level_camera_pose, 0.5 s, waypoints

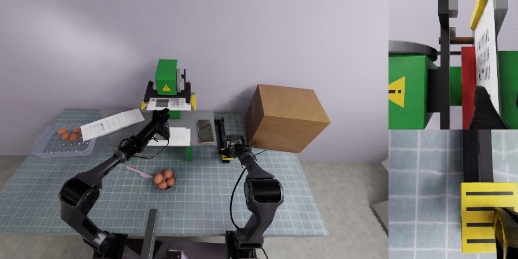R 224 808 485, -1 88 47, 100 0 2, 0. L -119 587 576, 49 0 87, 0 100 0, 32. Camera 893, 2 78 63, 100 -3 0
R556702371499588547600500502000 L470647394549500587500600500032

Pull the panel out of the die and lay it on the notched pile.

R556702371499588547600500501000 L471647400549500587500600500028
